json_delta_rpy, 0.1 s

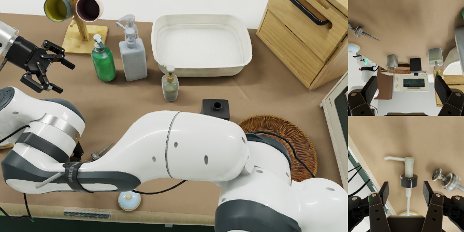R 262 261 57, -7 -18 -98, 95 -31 -1, 58. L 504 299 182, -13 -78 -61, 99 -16 -1, 87. Camera -3 1 851, 52 -1 -86, 4 -100 4

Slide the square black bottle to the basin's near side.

{"right": {"position": {"x": -0.6, "y": -1.0, "z": -5.2}, "grip": 0.67}, "left": {"grip": 1.00}}
